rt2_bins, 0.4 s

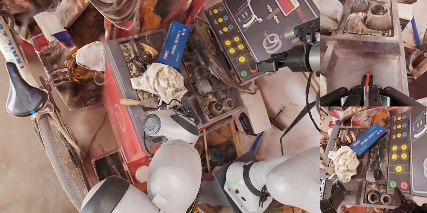R 353 -440 389, 48 0 -88, 1 -100 1, 88. L 338 -298 1, 1 -69 -72, -100 -1 0, 6. Camera 218 148 924, 21 -35 -91, -44 -87 23

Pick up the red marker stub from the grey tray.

0 128 128 128 128 128 128 0 128 127 128 127 129 128 255
